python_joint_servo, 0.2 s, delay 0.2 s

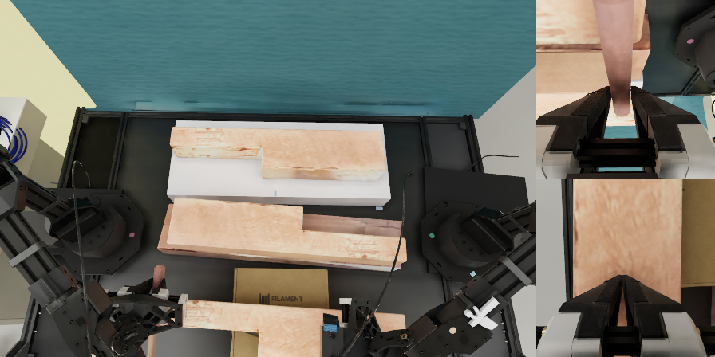R joints 45 2 18 -25 51 55, -227 -87 158, 1 50 -87, 100 -4 -1, 0. L joints -51 -5 25 21 96 40, -134 252 180, 55 -1 -84, 3 100 1, 18. Camera -182 29 915, 35 1 -94, 2 -100 0
right.servo_j([0.793, 0.033, 0.306, -0.433, 0.894, 0.961])
right.gripper.move(0.000)
left.servo_j([-0.884, -0.082, 0.433, 0.361, 1.672, 0.692])
left.gripper.move(0.018)

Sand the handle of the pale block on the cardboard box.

right.servo_j([0.796, 0.047, 0.328, -0.424, 0.897, 0.962])
left.servo_j([-0.888, -0.035, 0.393, 0.405, 1.718, 0.684])
left.gripper.move(0.000)
